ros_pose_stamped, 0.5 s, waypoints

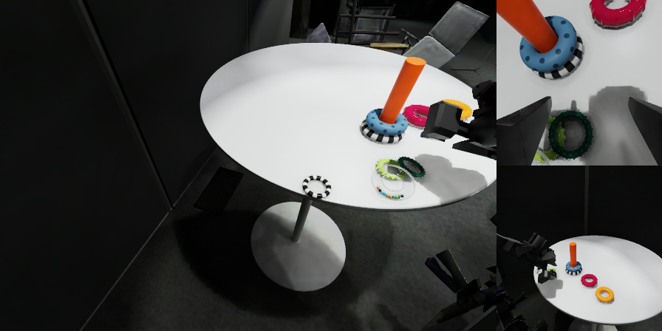R 450 -11 74, 62 -19 -76, -57 -78 -27, 74. Camera 275 527 407, 63 -29 -72, -43 -90 -1
pose: {position: {x: 0.4502, y: -0.0110, z: 0.0738}, orientation: {x: -0.877, y: 0.334, z: -0.344, w: 0.024}}
gripper: {position: 0.0738}

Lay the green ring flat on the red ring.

pose: {position: {x: 0.4161, y: 0.0474, z: 0.0734}, orientation: {x: -0.893, y: 0.321, z: -0.316, w: 0.026}}
gripper: {position: 0.0744}
